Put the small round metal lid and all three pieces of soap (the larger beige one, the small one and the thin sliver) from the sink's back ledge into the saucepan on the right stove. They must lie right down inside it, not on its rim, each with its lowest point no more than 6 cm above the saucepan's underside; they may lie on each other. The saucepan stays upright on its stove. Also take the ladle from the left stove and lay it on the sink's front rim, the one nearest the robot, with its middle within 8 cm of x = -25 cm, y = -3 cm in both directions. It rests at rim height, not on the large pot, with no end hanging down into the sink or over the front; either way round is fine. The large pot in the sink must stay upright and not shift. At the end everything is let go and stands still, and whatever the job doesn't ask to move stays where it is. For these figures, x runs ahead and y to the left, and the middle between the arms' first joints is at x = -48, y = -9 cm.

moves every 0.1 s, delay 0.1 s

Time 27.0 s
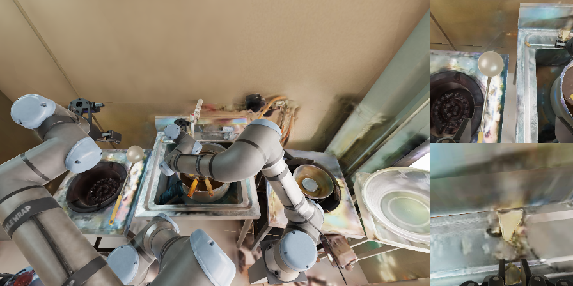C549 R453721448506583555599500490020 L396632367494588548600502508088

R491481491
R488480490
R485481490
R483482490
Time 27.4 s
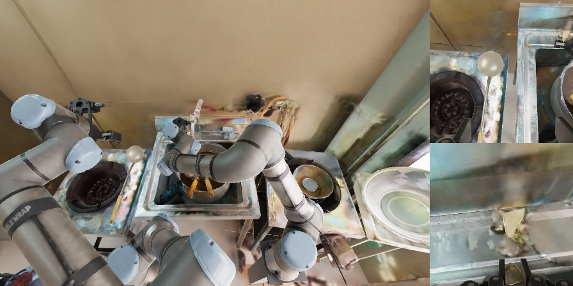C549 R452717446506583555599500490020 L396632367494588548600502508088

R482483490
R485487492
R489490494
R493493496
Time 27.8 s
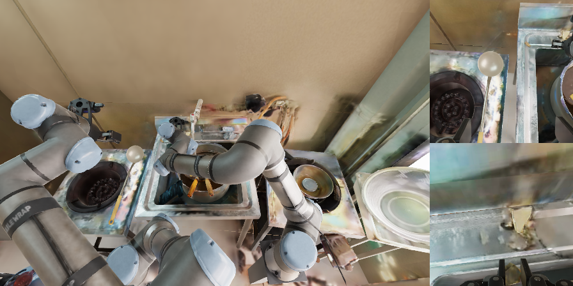C549 R448714443506583555599500490020 L396632367494588548600502508088

R496495498
R498496499
R499497499
R500498500
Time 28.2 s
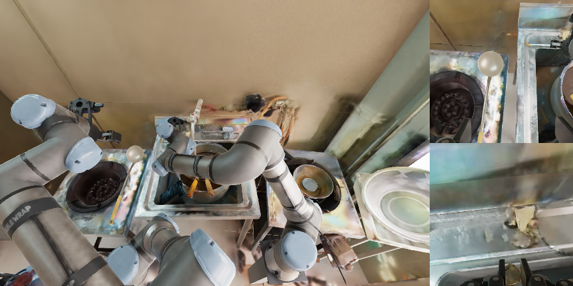C549 R447713443506583555599500490020 L396632367494588548600502508088

hold
hold
hold
hold
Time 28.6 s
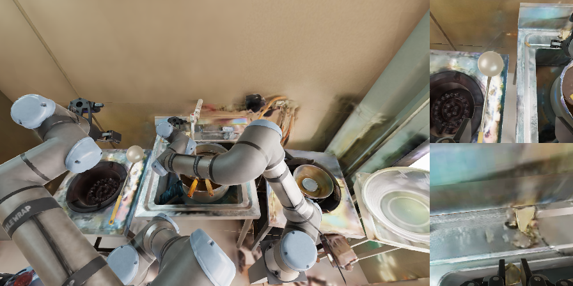C549 R446712443505583555599500490020 L396632367494588548600502508088

hold
R501496493
R504485473
R509470446
R518456417
R530447394
R527458412
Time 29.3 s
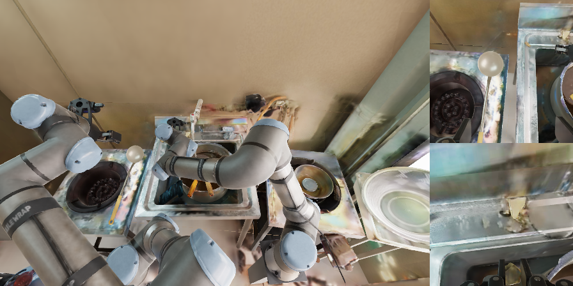C549 R449704429505583555599500490020 L396632367494588548600502508088

R537460407
R544466409
R548472414
R543479429
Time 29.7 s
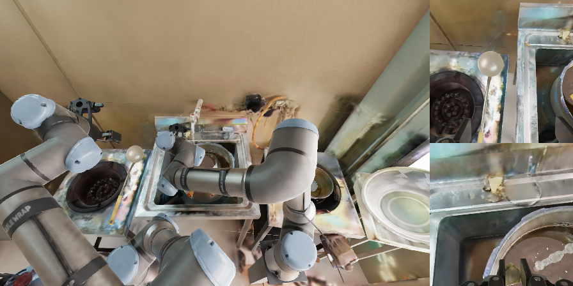C549 R458695409505583555599500490020 L396632367494588548600502508088

R531487451
R519494471
R510497485
R505499493
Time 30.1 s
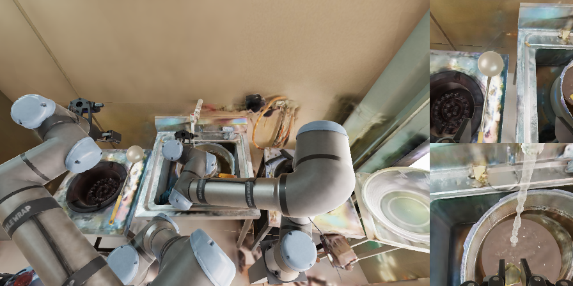C549 R467691395505583555599500490020 L396632367494588548600502508088

R502500496
R501500498
hold
hold
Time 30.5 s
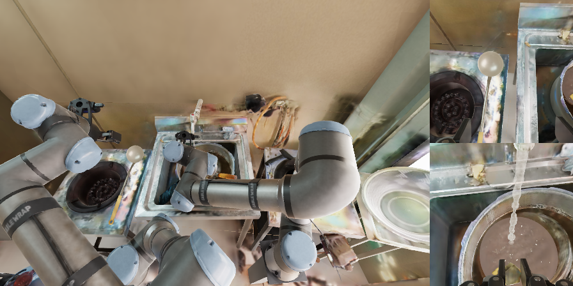C549 R467691395505583555599500490020 L396632367494588548600502508088

R505501503
R521504513500503499490
R545508526499506499490
R577512541499510500490
R610517552498514500490
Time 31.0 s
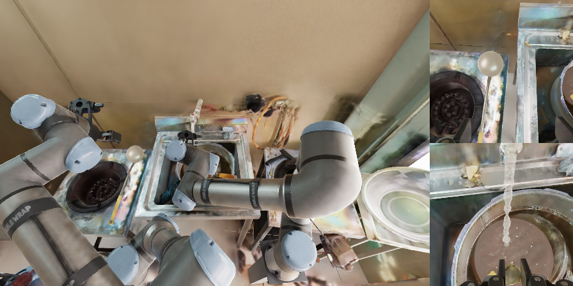C549 R472692397507583555599500488020 L396632367494588548600502508088

R594514543498512500490
R618518544498515500490
R642521540498518501490
R618517531498515501490
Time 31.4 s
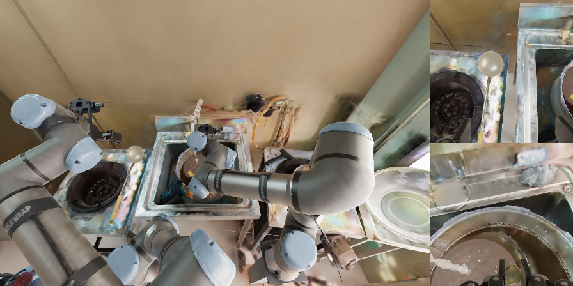C549 R496696409513584553597499477020 L396632367494588548600502508088

R644520525498518501490
R608515516499513501490
R636519508498517501490
R604514503499513501490
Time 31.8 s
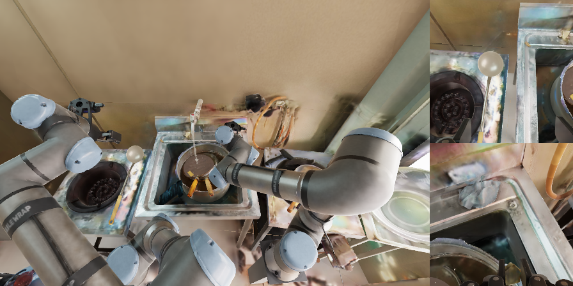C549 R531701417520585549593499463020 L396632367494588548600502508088

R633519493499517501490
R602514492499513501490
R629518479499516501490
R599514481499513501490
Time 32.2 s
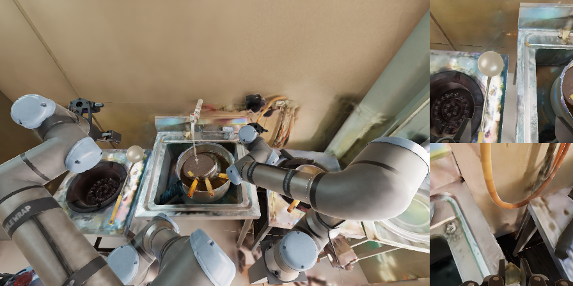C549 R556704417525586545588499453020 L396632367494588548600502508088

R622518466499516501490
R636520450499519501490
R612516456500515501490
R618518442500517501490
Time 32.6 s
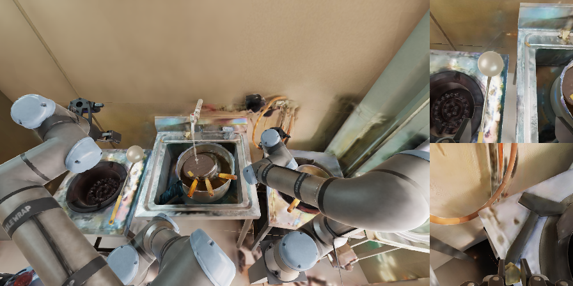C549 R589709410531586540580499440020 L396632367494588548600502508088

R614518433500517501490
R588514445500514501490
R585514439500514501490
R574513439500513500490
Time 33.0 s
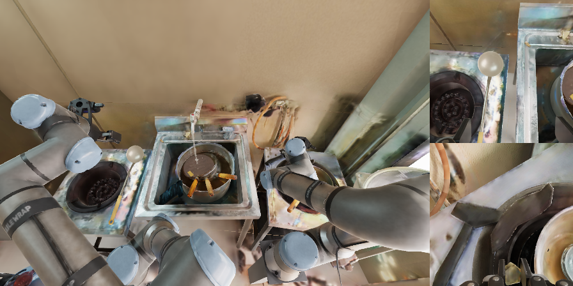C549 R612713398535587536572500431020 L396632367494588548600502508088

R565512441500512500490
R551509451500509500490
R534506466500506500490
R520503480500504500490
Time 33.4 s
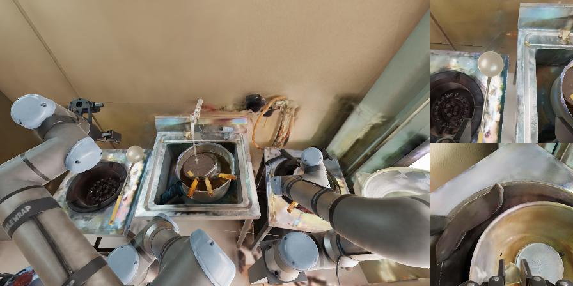C549 R628716385538587532565500424020 L396632367494588548600502508088

R510502490
R505501496
R502500498
R502500500
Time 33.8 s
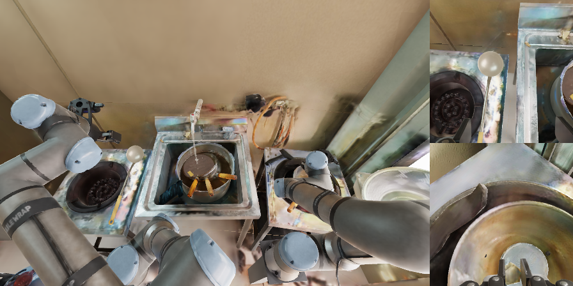C549 R632716381539587531563499423020 L396632367494588548600502508088

hold
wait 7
R499505501
R500518502
R501534504
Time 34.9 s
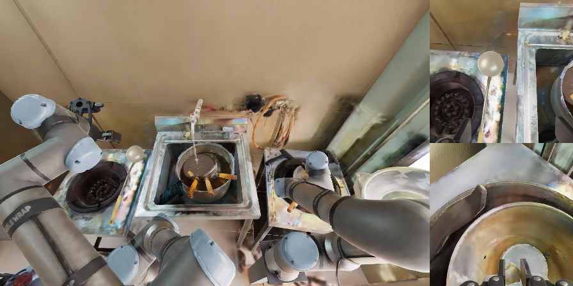C549 R632716382539587531563500422020 L396632367494588548600502508088

R502549502
R502555500
R502548498
R502535497
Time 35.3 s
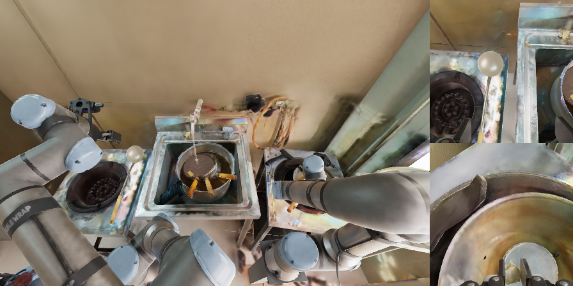C549 R632728383539587532563500423020 L396632367494588548600502508088

R501521497
R501512498
R501506498
R501503498
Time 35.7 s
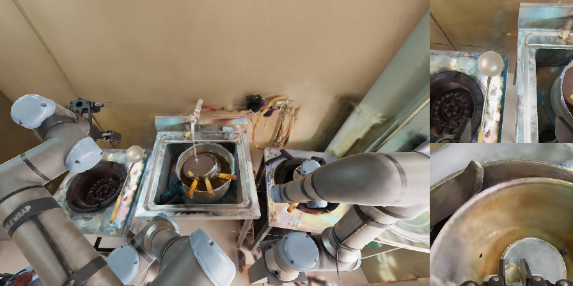C549 R632733382539587532563500423020 L396632367494588548600502508088

R501502498
hold
hold
hold
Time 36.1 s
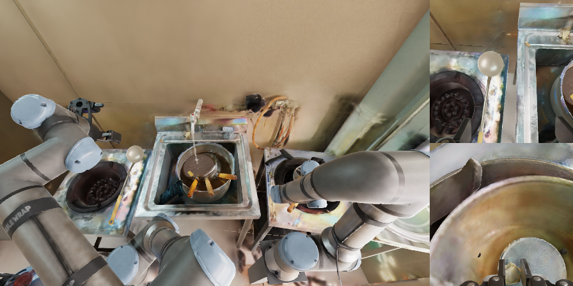C549 R633733382539587531563500423020 L396632367494588548600502508088

hold
R499499500500500500517
R499499501500500500517
R499498501500500500517
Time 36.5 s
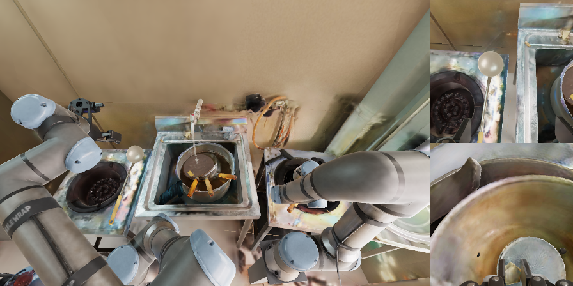C549 R633733382539587531563500422020 L396632367494588548600502508088

R499498501500500500517
R500492500500500500513
R500486500
R501481500
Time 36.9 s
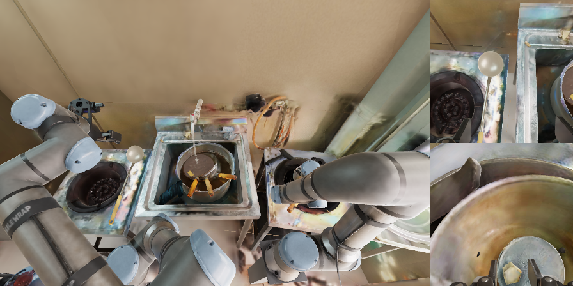C549 R633733382539587531563499422037 L396632367494588548600502508088

R501478499
R501476499
R501475498
R501480499
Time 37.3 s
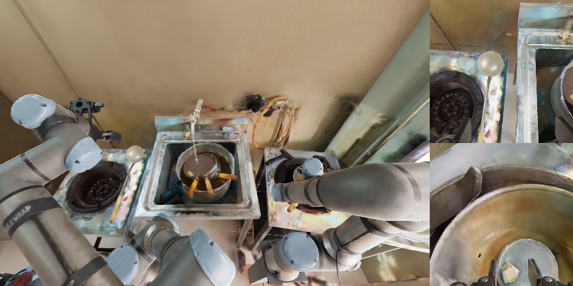C549 R633728381539587531563499422037 L396632367494588548600502508088

R502481496501500500507
R503482494501500500507
R504481491501500500507
R505480490500500500507
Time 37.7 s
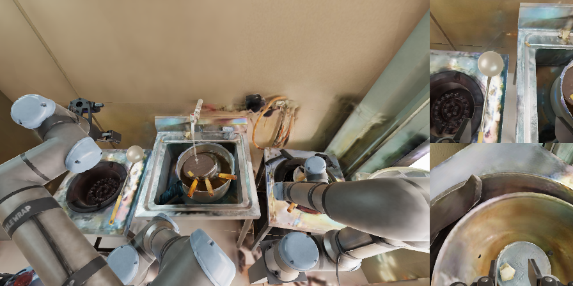C549 R633723380539587531563500422040 L396632367494588548600502508088

R506480488
R506480487
R505483491
R503488494
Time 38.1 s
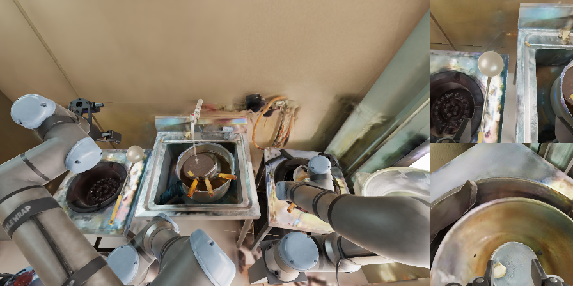C549 R635718377539587531563500422044 L396632367494588548600502508088

R502493497
R501496499
R501498500
hold
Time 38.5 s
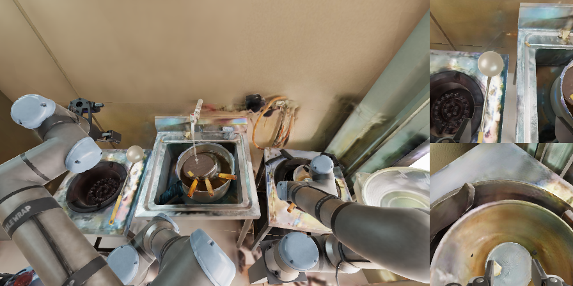C549 R635716376539587531563500422044 L396632367494588548600502508088

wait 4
R496500504500499500500
R486498516500497501500
R470496534500494501500
R448493555500490501500
R422490574499486501500
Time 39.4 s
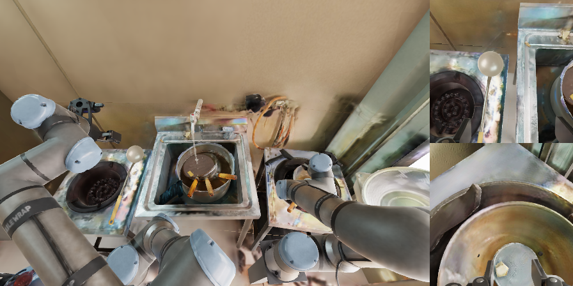C549 R631715381537587533566500424044 L396632367494588548600502508088

R394487588499482501500
R410489571499485501500
R387488574499483501500
R414491552499487501500
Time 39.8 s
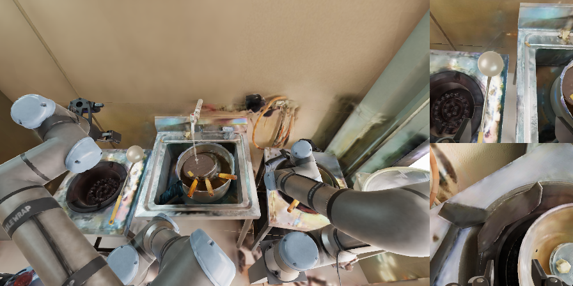C549 R609712400532587537575500434044 L396632367494588548600502508088

R385489557499484501500
R354486557499481501500
R375489545499484501500
R346487540499481500500
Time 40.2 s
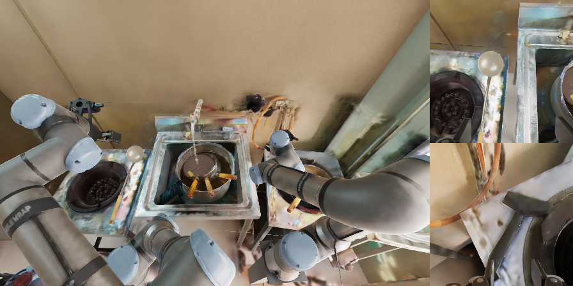C549 R580709413526588540583501445044 L396632367494588548600502508088

R383491525499486500500
R354489518499483500500
R388491509499487500500
R358489500499484500500
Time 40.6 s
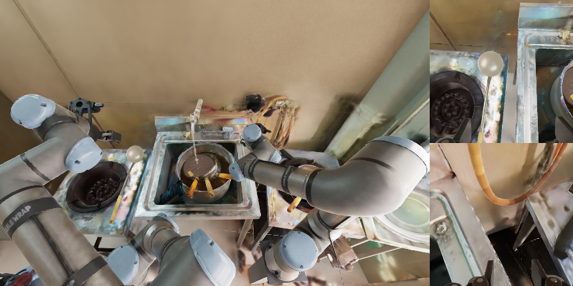C549 R548707419520588542590500456044 L396632367494588548600502508088

R391492497500487500500
R363490486500484500500
R395493486500488500500
R372491473500485500500
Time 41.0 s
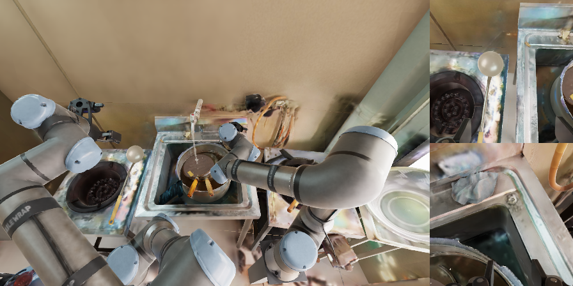C549 R522705418515588544594500466044 L396632367494588548600502508088

R359490460500484499500
R385492464500487499500
R381492455500486499500
R390493451500487500500
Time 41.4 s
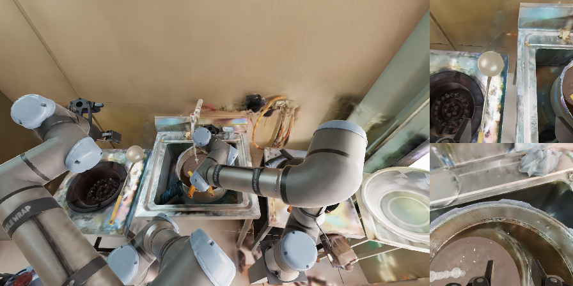C549 R488702408510588546598500479044 L396632367494588548600502508088

R400494450500488500500
R420495457500490500500
R446497469500493500500
R468498481500496500500
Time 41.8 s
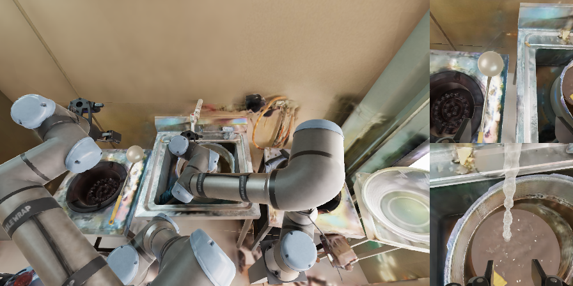C549 R468701398506588546599500487044 L396632367494588548600502508088

R483500489
R492500495
R496501497
R498501498
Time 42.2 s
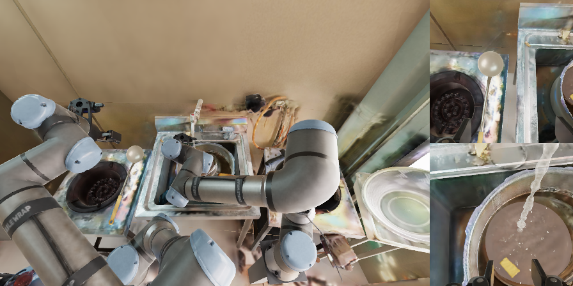C549 R463700395504588546599500490044 L396632367494588548600502508088

hold
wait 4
R496501509502499500500
R484503532506498500500
R469507564512496501500
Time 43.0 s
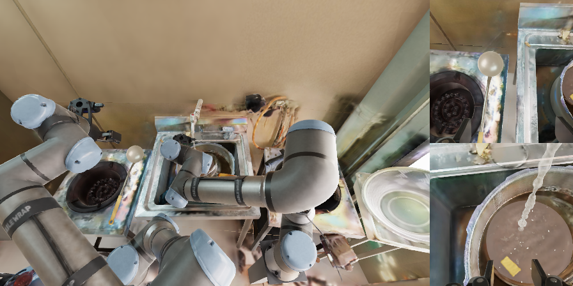C549 R461701395504588547600500491044 L396632367494588548600502508088

R458512599519494501500
R455519627525494500500
R465517606521495500500
R474523613523497498500
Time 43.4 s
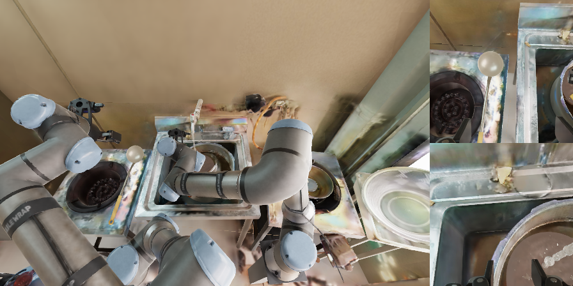C549 R452703414501581558600502495044 L396632367494588548600502508088

R486527611523498497500
R495529606522500496500
R501526588519500496500
R504518560513501497500
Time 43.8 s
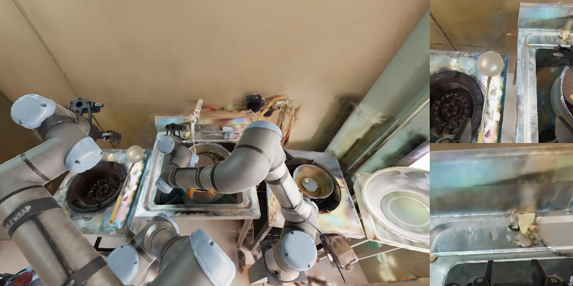C549 R446709440501569573600502498044 L396632367494588548600502508088

R504511536508501498500
R503506519504501499500
R502503510
R501501505
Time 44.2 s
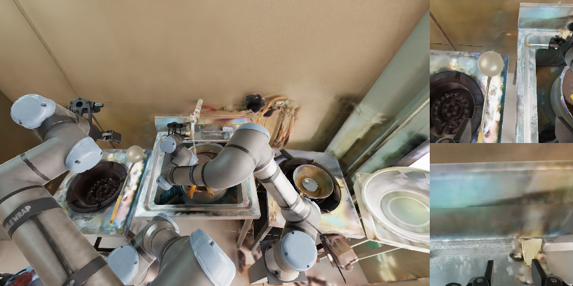C549 R446713451502562578600500497044 L396632367494588548600502508088

R501500503
hold
hold
hold
